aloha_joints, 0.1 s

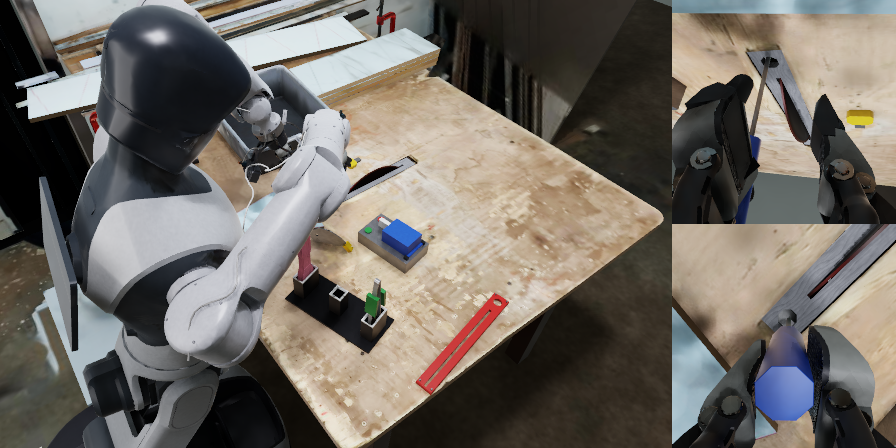R joints 34 -111 -43 -58 55 7 37, 492 206 125, 32 40 -86, 77 -64 0, 21. L joints 110 88 -79 -122 102 22 6, 400 261 110, 34 -20 -92, 16 98 -15, 31. Camera -51 -719 1037, 35 59 -73, 86 -51 0
[1.912, 1.534, -1.373, -2.132, 1.789, 0.381, 0.098, 0.25, 0.599, -1.933, -0.754, -1.004, 0.957, 0.122, 0.645, 0.17]

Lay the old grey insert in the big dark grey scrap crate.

[1.920, 1.423, -1.311, -2.046, 1.729, 0.457, 0.209, 0.25, 0.569, -1.894, -0.685, -1.018, 0.869, 0.157, 0.666, 0.00]
